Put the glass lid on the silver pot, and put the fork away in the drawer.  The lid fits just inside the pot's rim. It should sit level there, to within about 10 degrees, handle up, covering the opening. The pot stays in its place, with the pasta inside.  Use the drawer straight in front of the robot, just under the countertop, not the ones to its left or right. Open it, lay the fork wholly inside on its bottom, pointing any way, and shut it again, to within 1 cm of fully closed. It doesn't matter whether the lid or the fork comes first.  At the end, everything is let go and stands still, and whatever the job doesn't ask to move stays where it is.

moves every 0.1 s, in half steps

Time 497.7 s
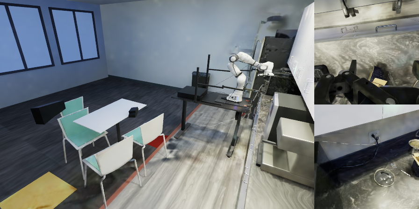C524 R878689822493599488565513575088e777597879

R528514501500490496500
R554528501500482488500
R576542503500474486500
R586554507502470485500
R587558508502468485500
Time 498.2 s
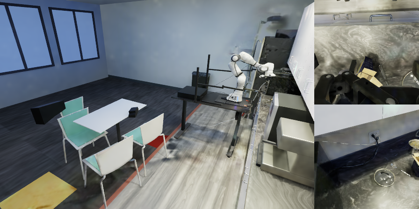C524 R889693822502599486556510582088e781593875

R589558509503468483500
R590558507503468483500
R589556509504468482500
R589556509506468483500
R589556509506468483500
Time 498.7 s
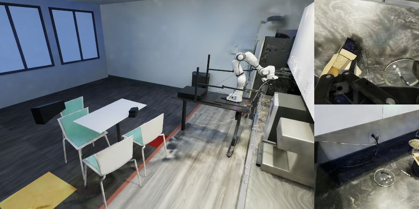C524 R905702823516598488540505591088e794588867

R590556507505466484500
R593554506503468483500
R597552504503468483500
R599552503503468483500
R600552502503468483500
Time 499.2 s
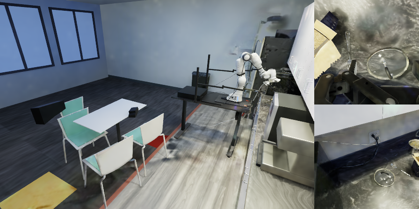C524 R921711825529596493522500598088e810586857

R600554499502468485500
R601554497501468484500
R601554497499468483500
R601556497499468483500
R602556496496466483500
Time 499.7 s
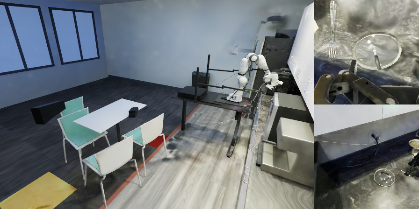C524 R937720826540592502502497600088e829588852

R599554493496468483500
R580542493496476488500
R571536493497480489500
R560530491496482491500
R555526492497484489500
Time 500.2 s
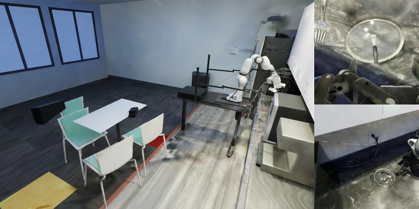C524 R949727826545589507487498599088e844593850

R548522492498486492500
R539520494500490493500
R534518495499492494500
R528514496499492494500
R527514498499492494500
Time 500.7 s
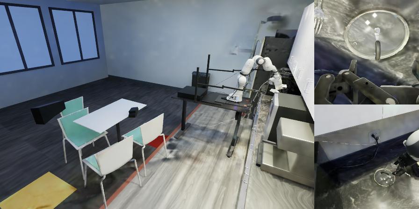C524 R955729826548587510481500598088e850596847

R525512497500492496500
R524512496500494496500
R517510496500496496500
R513508499
R508504498
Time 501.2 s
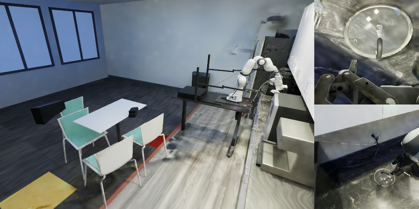C524 R958731826549586511479500598088e852598846

R507502497
R504502498
R504502498
R502502497
hold
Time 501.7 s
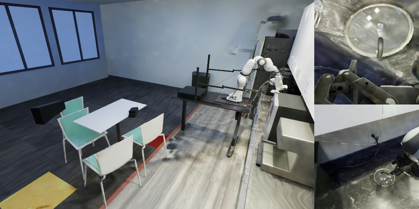C524 R958731826550586511478500598088e853598845

hold
hold
hold
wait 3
R518518509500498500491
R537536516500496500491
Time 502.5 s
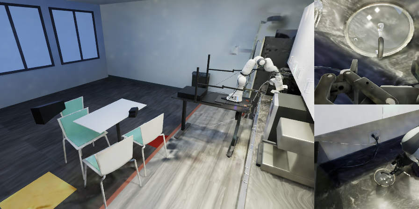C524 R958731826550586511478500598085e853599845

R551552520500494500484
R554560515500496500491
R545554507499498502493
R534550498
R527542495497500501495
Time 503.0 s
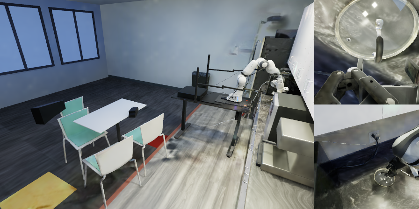C524 R966740830549586515475498597068e862605843

R520536494496500500495
R513524494
R509522494497502498495
R507520493497502498495
R507520493
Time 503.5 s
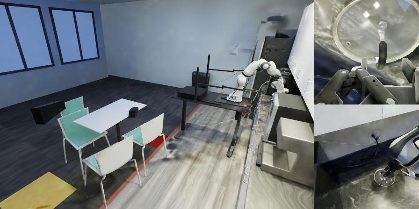C524 R968745830550586514475498597059e866609841

R505522492
R504518493
R503516495
R501514494
R501510494496500502476
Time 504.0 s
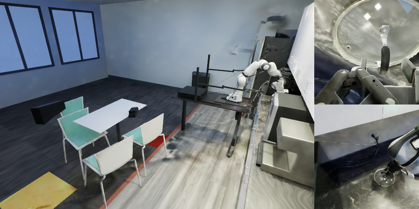C524 R968748829550585514475498597058e867611839

R501508494496500502476
R500504496496500502480
R499504494496500502489
R499504494
R499504494
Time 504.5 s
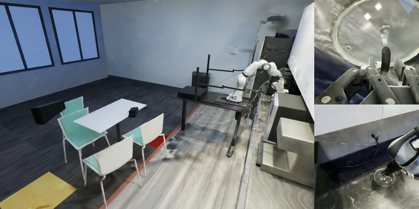C524 R969748829550585514474499597035e867611839

R499504494
R498502496
hold
hold
hold
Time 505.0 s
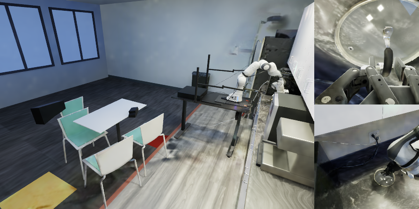C524 R969748829549586513475500597035e868612840

hold
R497500501500500500465
R498500499500500500465
R498500499500500500469
R497500501500500500478
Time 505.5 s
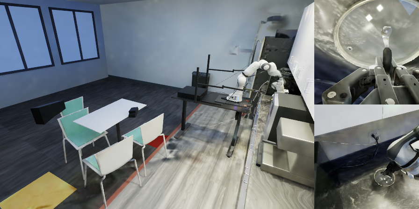C524 R969748829549586513475500597014e868611840

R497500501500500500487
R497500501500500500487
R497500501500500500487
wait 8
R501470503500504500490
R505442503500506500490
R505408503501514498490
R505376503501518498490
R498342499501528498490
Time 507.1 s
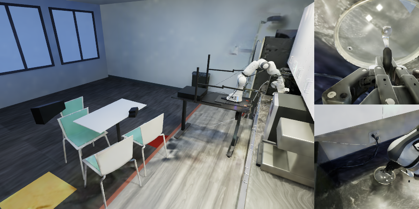C524 R970741827549586509482501598014e864608844

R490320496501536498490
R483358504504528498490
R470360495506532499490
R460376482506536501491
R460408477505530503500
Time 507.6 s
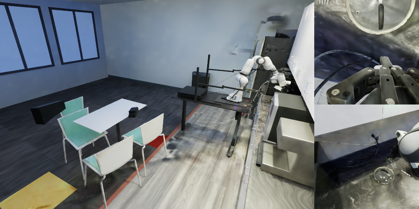C524 R971717824553585497501503600001e852597853

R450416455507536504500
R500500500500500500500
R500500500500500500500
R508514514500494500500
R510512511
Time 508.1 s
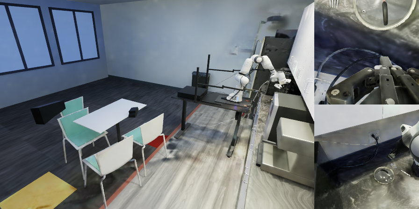C524 R968710821553585492511503599001e846594854

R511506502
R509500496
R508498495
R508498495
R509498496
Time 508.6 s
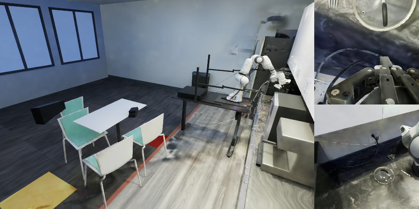C524 R968711821553585492510503599001e847594854

R510496499
R510498499
R506500501
hold
hold
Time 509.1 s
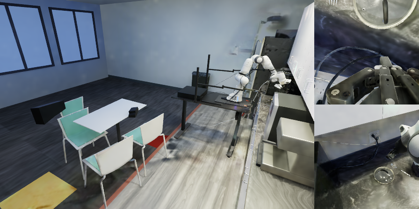C524 R969710821553584492509503600001e847594854

hold
hold
hold
hold
R491520504502494501540
R484542507502488501540
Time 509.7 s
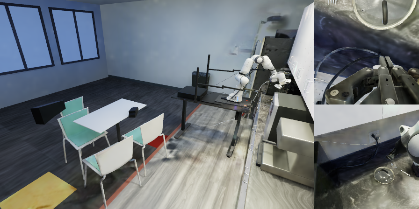C524 R969711821553584494508502600009e848595853

R480562506502484504540
R477572502501482503540
R485552498499486502540
R489546498498488499540
R492540497497488498540
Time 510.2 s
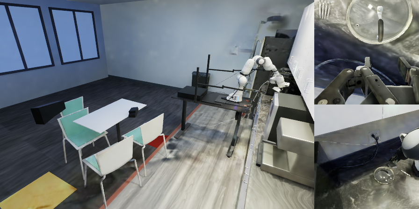C524 R965721823552586501499500600048e851597849

R491538499497490498540
R496530495496492500531
R495526492496494500522
R497522493496496500513
R496522495497496501505
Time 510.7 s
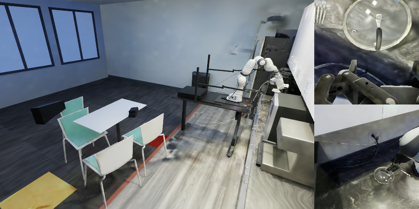C524 R963727824552585505493499600088e853599845

R494522494
R494522494497496501500
R493520496
R494520494496496500500
R495514492
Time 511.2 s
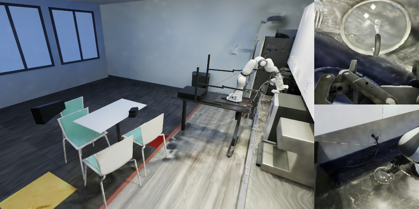C524 R962731825551585507489498599088e855600843

R498508492
R499504490
R498502492
R498500492
R496502491
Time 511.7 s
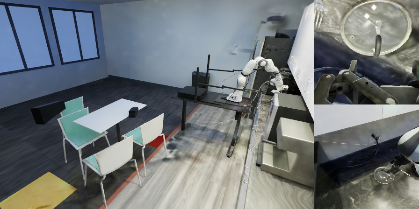C524 R962732824552585506489499599088e855601842

R497502493
R498502496
hold
hold
hold
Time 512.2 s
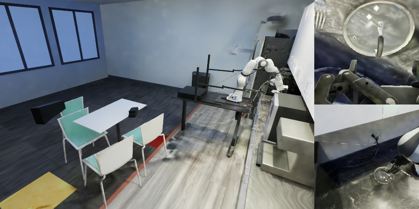C524 R962732823552585505489501599088e856601842

hold
R518522502502500501486
R536540503503502499486
R540546504503502499490
R544554502501502498491
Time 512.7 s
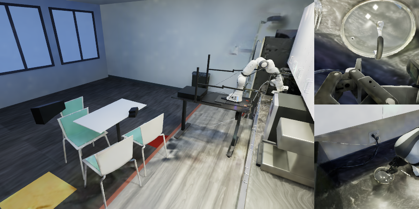C524 R964735824552585505490500599074e858603841

R539554498500502500492
R535548496501500498491
R528534496
R523528498501500498494
R519522496501502498494
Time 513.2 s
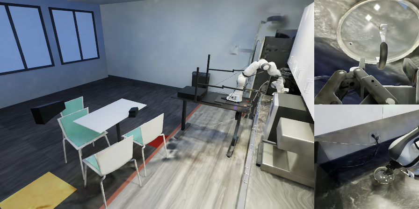C524 R969743824551586506490500599062e865610836

R515520498
R514520500
R513522499
R511518497
R509516496
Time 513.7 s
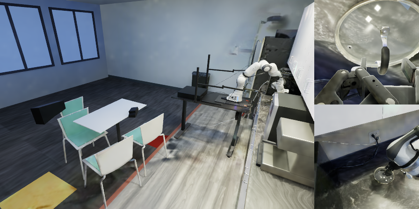C524 R970746825552585505490500600060e867613834

R508514498
R508510498500500500476
R506506499500500500476
R506504499500500500479
R506502499500500500489
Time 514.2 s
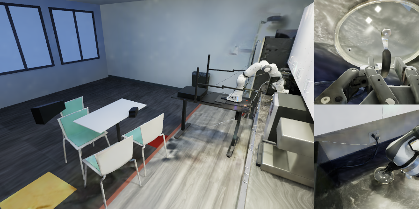C524 R970748825552585506491499600036e868615832

R506500499
R506502499
R506502499
R504502500
hold
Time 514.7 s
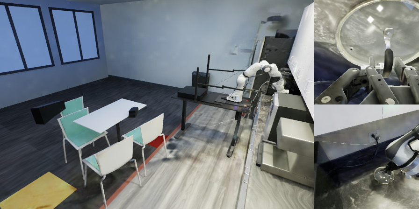C524 R971748824552585505491500600036e868615833

R502500504
hold
hold
R499500502500500500465
R498498499500498500465
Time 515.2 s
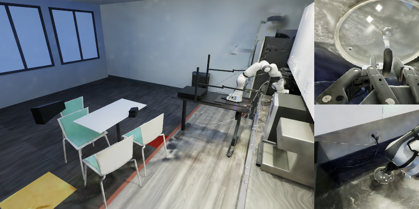C524 R971748824552585505491500600028e869615833

R498498499500498500468
R497500501500498500478
R496500500500500500487
R496500500500500500487
R496500500500500500487
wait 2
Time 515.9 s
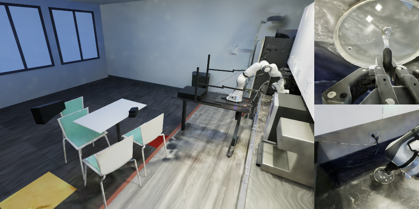C524 R972748824552585506490499600014e869615833

hold
hold
hold
hold
hold
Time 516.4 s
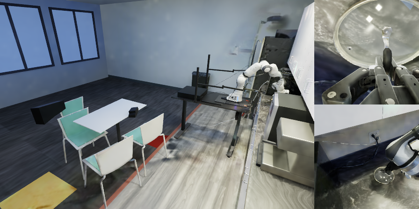C524 R971748824552585506490499600014e868615832

hold
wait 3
R498488499
R500476500
R498456499
R500436500
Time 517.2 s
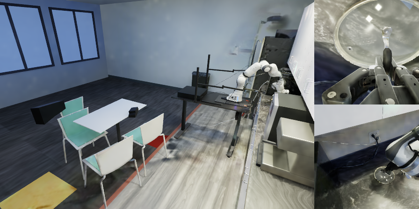C524 R971748823551586504491500600014e868614834

R501436506
R502442508
R501456510
R500468507
R501474506
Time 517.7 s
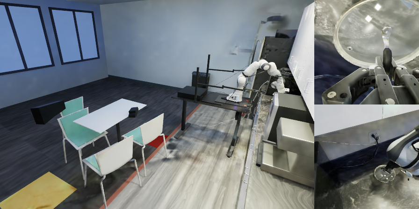C524 R971743824551586504491501600014e866611838

R501476506
R503476507
R503480507
R501488506
hold
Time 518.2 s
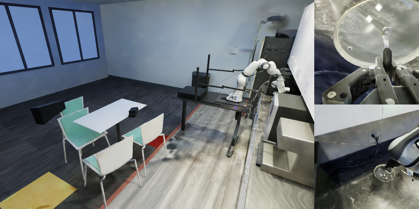C524 R971740825552585505490500600014e865609840

hold
R499506497
R502506497
R504504498
R504504498
R504504498
R504504498
R504504498
R504504498
R504474498500504500490
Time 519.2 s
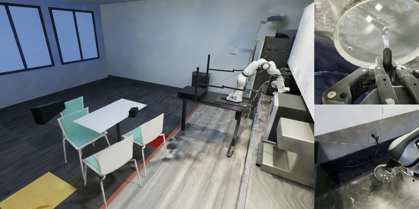C524 R971740824551586505490500600014e864608841

R503446495500508500490
R499410490500516500490
R491380492501520498490
R479358492501526498490
R467350489503528499490
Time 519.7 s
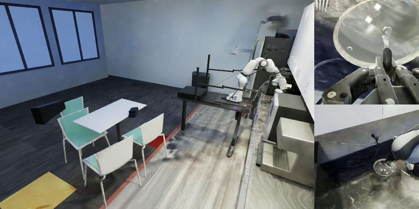C524 R973728821552585500499501600014e860603847

R454358469503534499490
R445370452504538500490
R439402436504536500490
R440428430504534500490
R447450434504530500490
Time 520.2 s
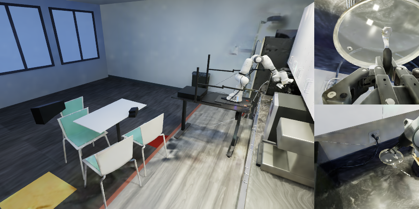C524 R967706809551586489520501598014e845594852

R453464432503526499490
R457472433504526498490
R463474434502522497490
R465478431502522497490
R466478429502522497490
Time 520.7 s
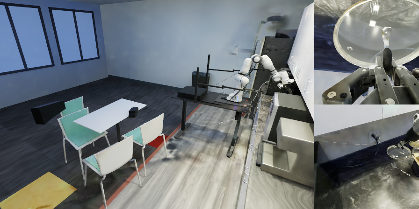C524 R958703792547586480538501592014e841592850

R468480430502520497490
R469482426500520496490
R467482420499520497490
R469482422499520497490
R471484418499520497490
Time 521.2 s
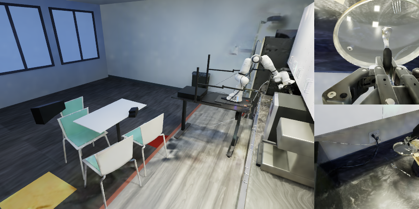C524 R951703777544586474551500586014e840592847

R472486416499522497490
R477486417499520497490
R480488412498520499490
R483490407498520499490
R487492407497518498490
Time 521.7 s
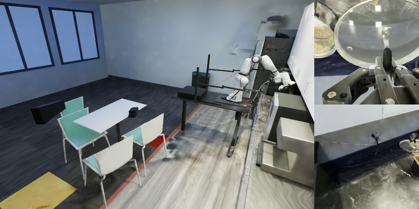C524 R942703762540586469562500578014e840592845

R490496404497518498490
R490500404497518498490
R496502412499516497490
R498506413499514497490
R499510412499510497490
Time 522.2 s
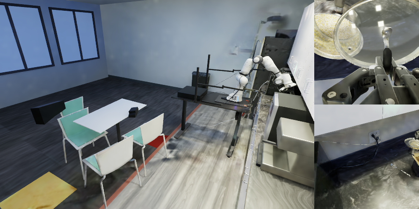C524 R936704748536586464571500571014e844594841

R502510418498508496490
R499516415497506498490
R499520412
R501518420497502498490
R499524415497502498490
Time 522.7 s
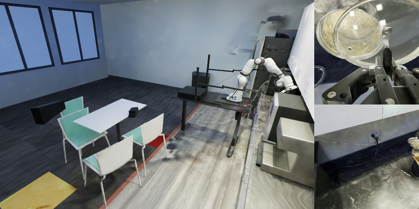C524 R931709732533586462576500566014e849599835

R500524417
R504524422498500496490
R511516441
R513514449
R516510456498498496490
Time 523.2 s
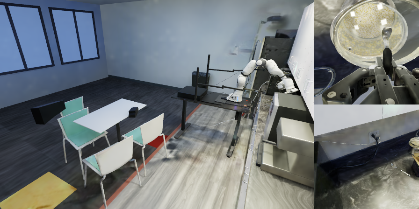C524 R927714722532586461577501564014e852603829

R516510460
R514508462
R514506466498500496490
R515506469
R515504472
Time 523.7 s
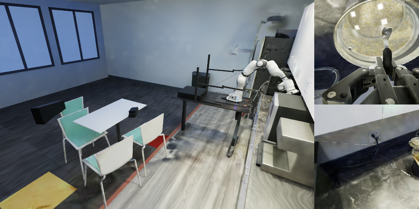C524 R926716717531586460578501563014e853605825

R515504472
R513504472
R515502476
R516500482
R519498488
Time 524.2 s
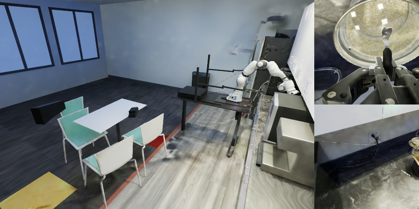C524 R925717714531586460578501562014e853607823

R520498491
R520496491
R515498491
R510498492
R503500495
